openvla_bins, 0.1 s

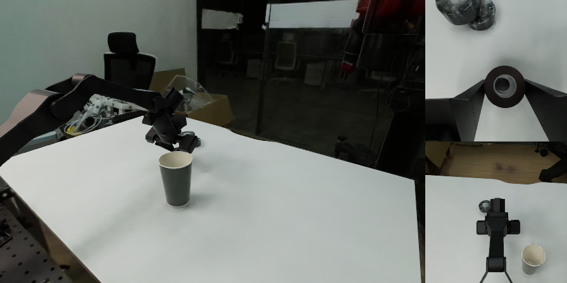R -121 36 832, 24 62 75, 86 22 -45, 48. Camera 432, 1 -90 -43

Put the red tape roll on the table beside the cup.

128 126 127 128 128 128 117
